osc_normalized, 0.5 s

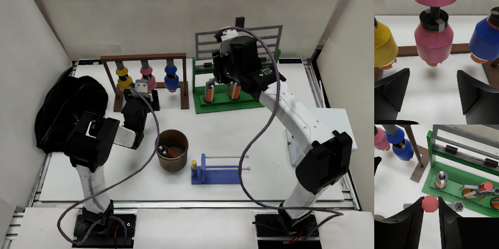R 440 -78 289, 78 39 -49, 45 -89 0, 20. L 487 193 105, 99 -7 -8, -7 -100 1, 73. Camera -178 14 954, 52 1 -85, 0 -100 -2

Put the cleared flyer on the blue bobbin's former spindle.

[0.211, 0.025, -0.102, 0.000, -0.012, -0.264, 0.99, 0.000, 0.000, 0.000, 0.000, 0.000, 0.000, -0.75]
